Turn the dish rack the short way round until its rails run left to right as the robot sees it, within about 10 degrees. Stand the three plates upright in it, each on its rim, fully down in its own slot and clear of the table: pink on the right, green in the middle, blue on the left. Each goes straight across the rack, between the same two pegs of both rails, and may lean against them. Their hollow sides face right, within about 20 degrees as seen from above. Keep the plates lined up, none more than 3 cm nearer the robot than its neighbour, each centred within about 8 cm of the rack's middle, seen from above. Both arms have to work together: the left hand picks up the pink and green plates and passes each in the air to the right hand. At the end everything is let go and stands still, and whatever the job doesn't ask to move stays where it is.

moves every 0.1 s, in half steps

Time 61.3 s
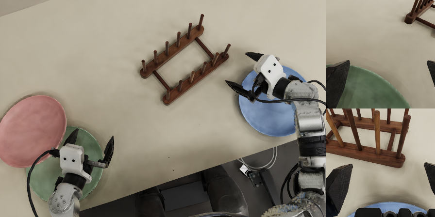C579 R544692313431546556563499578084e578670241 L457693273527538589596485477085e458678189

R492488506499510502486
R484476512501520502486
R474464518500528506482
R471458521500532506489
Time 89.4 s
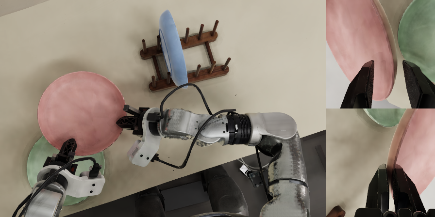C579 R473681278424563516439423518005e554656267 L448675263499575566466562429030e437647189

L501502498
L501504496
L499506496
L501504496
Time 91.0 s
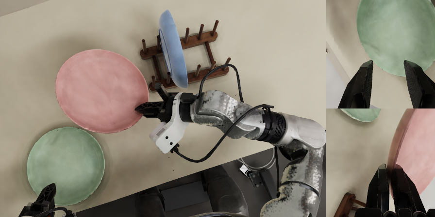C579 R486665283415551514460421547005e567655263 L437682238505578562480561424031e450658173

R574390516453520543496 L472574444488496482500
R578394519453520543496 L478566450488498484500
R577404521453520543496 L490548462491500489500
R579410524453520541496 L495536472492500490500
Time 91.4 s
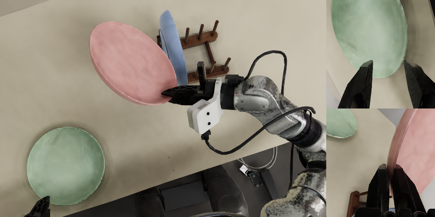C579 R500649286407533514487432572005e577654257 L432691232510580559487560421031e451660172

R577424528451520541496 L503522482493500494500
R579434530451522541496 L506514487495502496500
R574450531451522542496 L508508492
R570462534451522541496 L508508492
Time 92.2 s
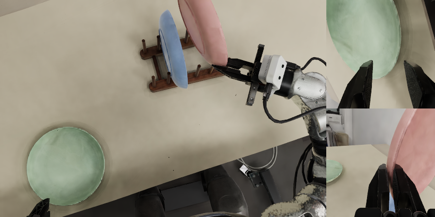C579 R522642299406500533533488594005e582661246 L432692230511581558488559420031e451660172

R521560537459518530496 L508506494
R514568531465512521496 L508506494
R505562518476506512496 L508506494
R500554508482500505496 L508506494
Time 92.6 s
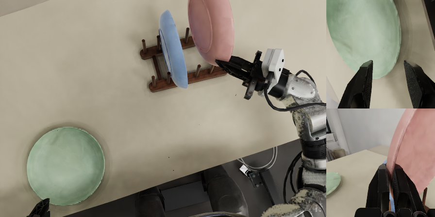C579 R525652304409495542541512590005e579668243 L432692230511581558488559420031e451660172

R496532501492498500496 L508506494
R495516496 L508506494
R495506495 L508506494
R495504495 L505504495
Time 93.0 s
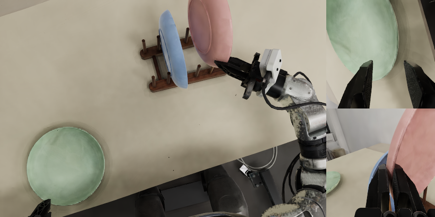C579 R525655305409497542542514590005e579668243 L432693230511581557487558420031e451660172

R495504495 L503502497
R495504495
R495504495
R495504495
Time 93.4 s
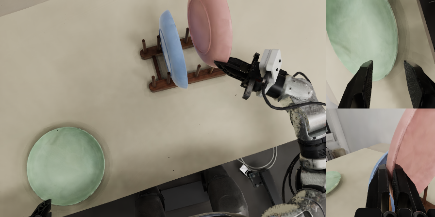C579 R524655304409497542541514590005e579668243 L433693230512581557487558420031e451660172

R497504495
R499502496
hold
hold
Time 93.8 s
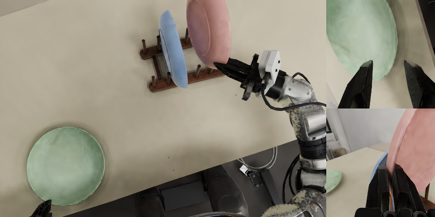C579 R524655304409497541541514590005e579668242 L433693230512581557487558420031e451660172

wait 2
R501506498500502500496
R501516498499504498496
R502530501497506495496
R504538501498508493496
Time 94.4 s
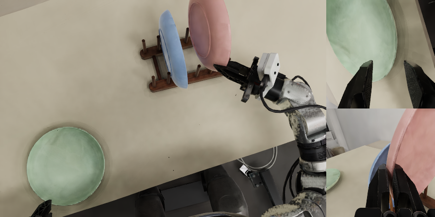C579 R525659304410499543543515589005e579669241 L433693230512581557487558420031e451660172

R506544502495506495496
R505546504495504496496
R503548503495502496496
R503550503492500498496
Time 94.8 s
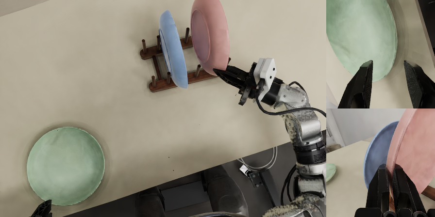C579 R526666304411502545545516588005e578671239 L433693230512581557487558420031e451660172

R502548501494500498496
R499546502494500498496
R500538500
R500532500
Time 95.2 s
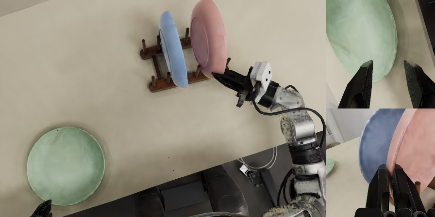C579 R526673304411504545545518587005e577673238 L433693230512581557487558420031e452660172

R498524499 L503510503
R498522499 L505522505501500502500
R498514499 L506536510503500505500
R498508499 L505542512502500507500
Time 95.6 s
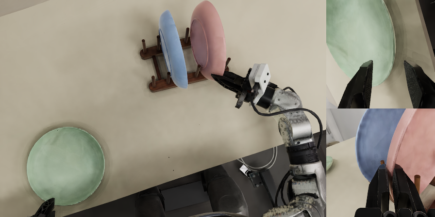C579 R526676304411504546546518587005e576674238 L434697231511580559488560421031e453663173

R497504497498498501514 L506540516500502506500
R495502495499498502510 L505536518498502506500
R495502495498500501516 L503526518
R495504495498500499509 L502520515
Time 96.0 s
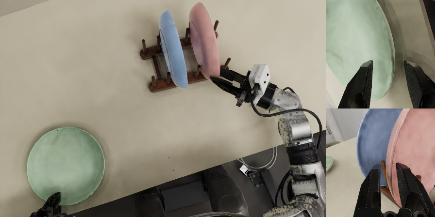C579 R526675304411503545545518587019e576674237 L435702234510580559486560421031e455668176

R505504491498500499506 L499512510
R516504486 L501508504
R533502478500498500500 L500506500498500501469
R542494474502498499500 L501506498498500501469
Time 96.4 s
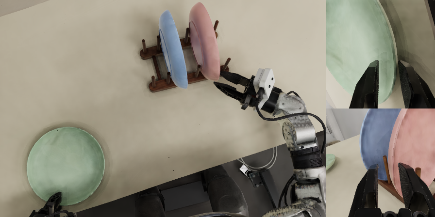C579 R530676301411504545545518588023e578673235 L435703235510580559486560421012e455669177

R536492466513494491500 L500502500498500501483
R528490460523488486500
R502490455534482476505
R484492454541480470505
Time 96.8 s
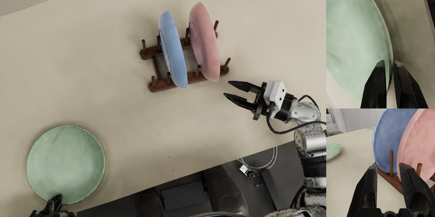C579 R533675294408507539539502592026e581671231 L435703235510580559487559421005e455669176

R460492458547476465505 L501484504
R445496460547476463500 L501468504
R432500462546476463500 L508440523503504505496
R424500467546476463500 L515416544510506509496
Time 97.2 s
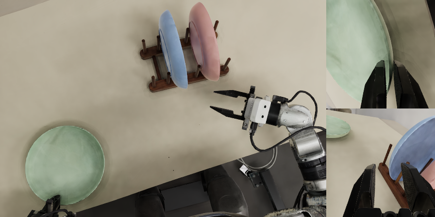C579 R524673288406517528522468592029e582670231 L435698235508582556484557419005e453666176

R419500471546476463505 L526404571514508516496
R418502473546476463505 L536402589515510521496
R420506476544476462500 L544412597515510521496
R420508476544478462500 L549426594512510518496
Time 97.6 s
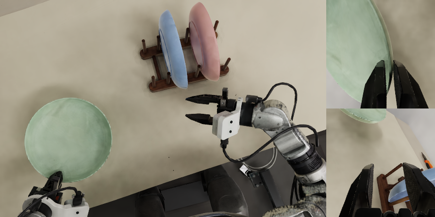C579 R509671283407530520498440580033e580669239 L441682250502579562471560425005e446663182

R423510479543480464500 L545448579507506512496e455464552
R425512479543480464500 L538462566506504510496e458456547
R430512483544480462500 L525478546504500507496
R434512484544480462500 L518480538507500504496
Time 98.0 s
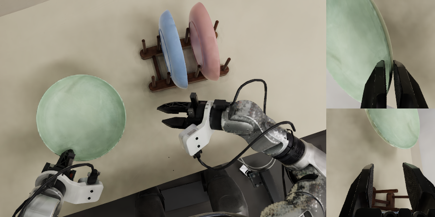C579 R495670279411543516473423558033e574666251 L448676260500578563465559427005e440658189

R442514484544480462500 L506488522
R448514486543482464500 L500490515
R458512488540484467500 L495492509506498502496
R463510490538484469500 L493490509508498502496
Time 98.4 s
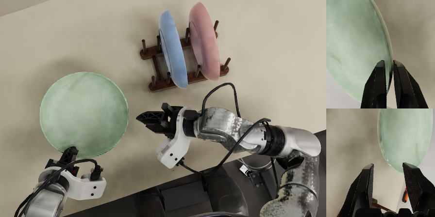C579 R486670276419556517450419531033e566662260 L449676261500578562465558427005e439657191

R473508493532488474500 L493488509507500504496e497488497
R478506496527490478500 L495488509507500504496e496486499
R487506501518496486500 L495486511507498504496
R489502503513498491500 L497486512508498500496
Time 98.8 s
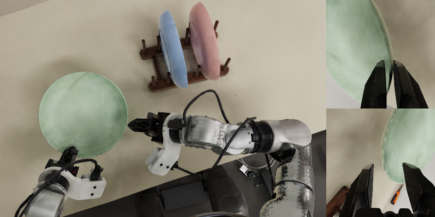C579 R483671274425563519439422515033e561658264 L449676261499578562465558426005e439655190

R494500507507502496500 L495488509506500500496
R494496507 L495488509506500502496
R497496510 L495488509506500502496
R495494509 L495488509508498502496
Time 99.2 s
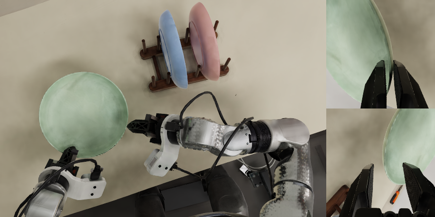C579 R482672274426564520437423513033e560658265 L449676261500579562465558426005e439655190

R496494507 L495488509508498502496
R496494507 L495488509508500502496
R496496507 L495488509508500502496
R496494507 L495488509506500502496
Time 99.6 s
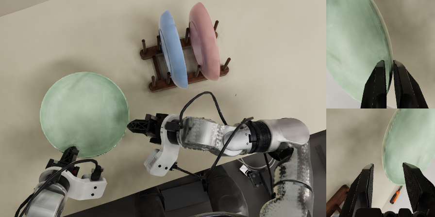C579 R482672274426564520437424513033e560658265 L449677261500578562465558427005e439655190

R496494507 L493488509506498502496
R496494507 L493488509506498502496
R496494507 L493488509506498502496
R496494507 L493488509506498502496
R498496508 L493488509506498502496
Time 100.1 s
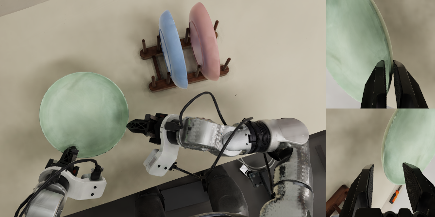C579 R482672274426564521437423513033e560658265 L449676261500578562465558427005e439655190

R498496506 L493488509506498502496
R499498504 L493488509508498502496
L493488509506498502496
L494490507506500502496
L494490507
L496492507
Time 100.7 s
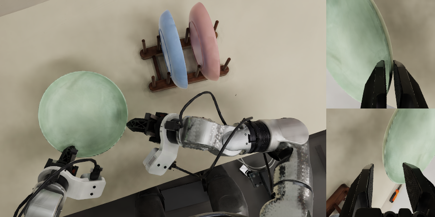C579 R482672274426564522438423514033e559658265 L448676262500578563465559427005e439655191

L496492505
L498492506
L498492506
L498492506
L498492506
L498492506
R493508504 L498492506
R485516508498500501500 L496494505
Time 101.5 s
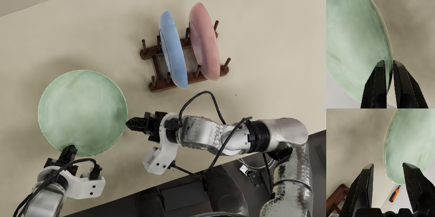C579 R481672275426563522439422514033e559658265 L448675262500577564465560428005e439655191

R476528510 L497496503
R472536511496498499500
R471536509
R473534509
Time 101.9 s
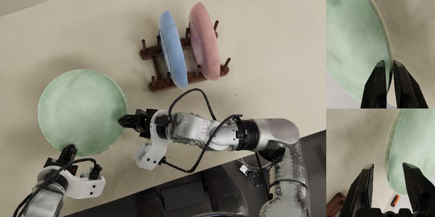C579 R476676277425563521439422516033e555660265 L448675262500577564465560428005e439655191

R478528506
R482524505
R491514502
R496508499
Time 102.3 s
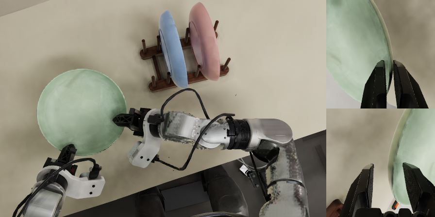C579 R474680278425563521439422516033e553661265 L448675262500577564465560428005e439655191

R501504496500498500467
R499502496500498500467
R499502496500498500480
R501504496
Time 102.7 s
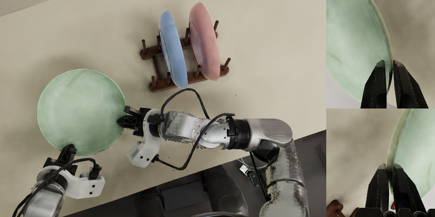C579 R473679278425562521439422515005e553661265 L448675262500577564465560428005e439655191

R501504496499498498495
R501506496499498498495
R501506496 L500500500500498500527
R504506495 L500500500500500500527
R502502494 L501502498499500502519
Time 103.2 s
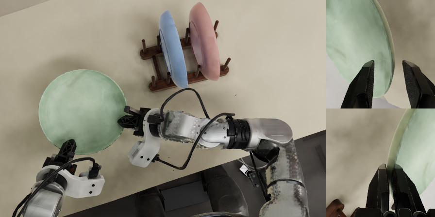C579 R474680279426563521438423515005e553661265 L448674263499576565465561429029e439655191

R500500494 L501504496
R500500494 L501504496
R500500494 L501506496
R500500494 L501506496
R500500494 L503496490
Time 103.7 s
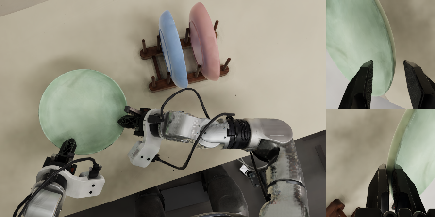C579 R474680278426564521438423515005e553661265 L448674263499575566465561429030e439655191

R500500494 L504486487
R499500496 L504474476
L505466468
L498470454e507490469
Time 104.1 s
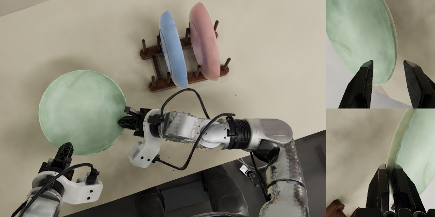C579 R474680278425563521438423515005e553661265 L448669259498576565465561429030e439655189

L493478444e514494456
R509482505492504508496 L479492440498502499517
R518464511483508516496 L469498446500502500517
R532436519471514529496 L459512460498502499539
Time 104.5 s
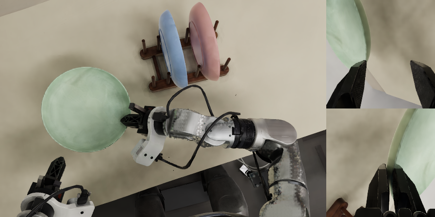C579 R476678279423561519443421522005e556661264 L444667251498575566465561429052e442655182

R537416525465516538496 L456520471496502499531e512488472
R544404527459516543496 L465520482496502499526e504478478
R546398527458516547496 L472516488496500499511
R553400527456518546496 L485508496500500500505
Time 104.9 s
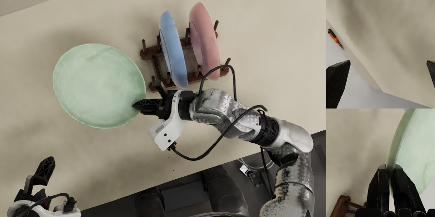C579 R484664284413546515466419547005e563662261 L438669248498575566465561429084e443654179

R557402528456518546496 L493508494
R560406531456518546496 L500508494
R562412532456518546496 L500508494
R562418532454518545496 L502508494
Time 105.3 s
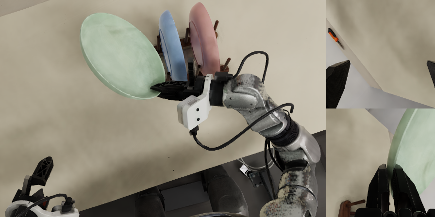C579 R494649289405525517493429570005e567663258 L437669248498575566464561429084e443654179

R564422532454518545496 L500508494e502488492
R566430531455518544496 L500508494e502488492
R566434531455518544496 L500506494
R564442530455518544496 L501504496
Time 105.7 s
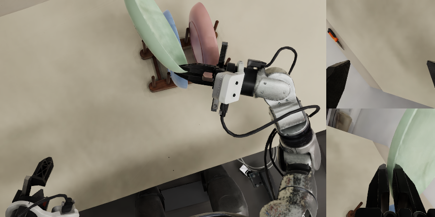C579 R505637295403505524519452586005e569665256 L437669248498575566464561429084e443652178

R562446530452518545496 L499506496
R557460526453516543496 L501508496
R553468525453516541496 L502508494
R541490517462512533496 L502508494
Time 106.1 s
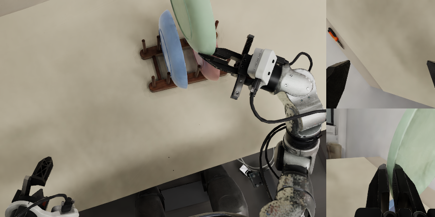C579 R515630301408489536538484591005e568667255 L437669248498575566464561429084e443652178

R530504512468510526496 L502508494
R515520504477504514496 L502508494
R506524500486500506496 L502508494
R499518496494498500496 L502508494
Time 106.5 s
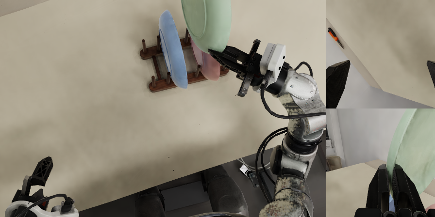C579 R519633302411486543543500590005e567670252 L437669248498575566464561429084e443652178

R495508495 L502508494
R495500495 L501508496
R495502495 L501506496
R495502495 L501504496
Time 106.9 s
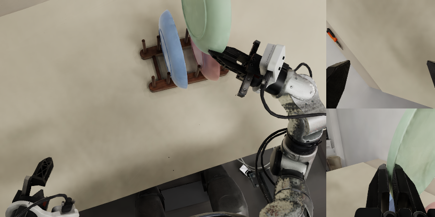C579 R519634302411486543543500590005e567670252 L437670248498576565465560429084e443652178

R495502495
R495500495
R495500495
R495500495
R495500495
R495500495
R495502495
R495502496
R497502497
R497500497
R497500497
R497500497
R495500496
R497500497
R497500497
R497500497
R496502499
R496502499
R496500499
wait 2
R498510501499502498496
R499520504495506495496
R499540504491506493496
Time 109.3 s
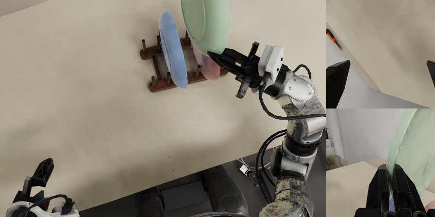C579 R518636302411488544544501590005e567671251 L437670247499576565465560428084e443652178

R499554502488506492496
R496566501485502494496
R496568499487500494496
R492568498487498496496
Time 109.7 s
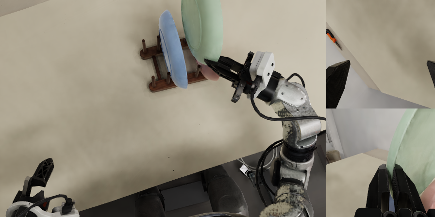C579 R518647302412495546546508588005e568674246 L437670247499576565465560428084e443652178

R492568500487498496496
R490562499488498497496
R492558500488498497496
R494556498490498497496
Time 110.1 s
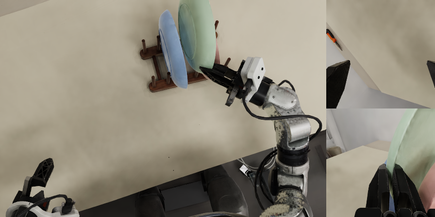C579 R517658302411500546546514588005e567677242 L437670247499576565465560428084e443652178

R496554499490498497496
R498554499490498497496
R498552499492498498496
R499550498492498498496
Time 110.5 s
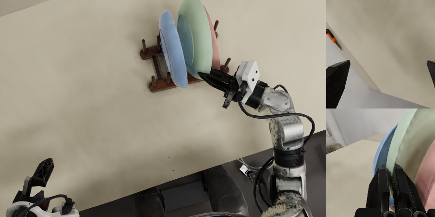C579 R517667302411504546546519587005e567678239 L437670247499576565465560428084e443652178

R497548497494498498496
R497540497
R495536496
R495526496501498498496
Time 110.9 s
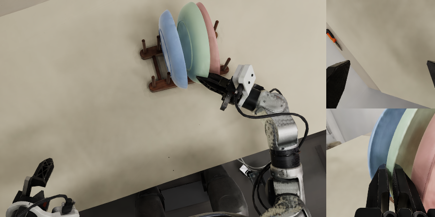C579 R517674302411506545546521587005e566679237 L437670247499576565465560428084e443652178

R495520496
R497512497
R497506497
R497504495500498500514
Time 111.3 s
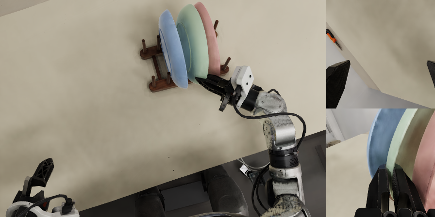C579 R517675302411506545545520587006e566680237 L437670247499576565465560428084e443652178

R496502493500498500506
R494502490500498500510
R494504490
R501504488
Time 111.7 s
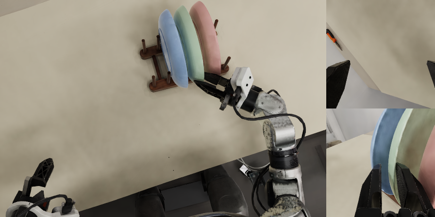C579 R517675301411506544545519587016e566680236 L437670247499576565465560428084e443652178

R508504488
R521502483
R535498479
R549496466
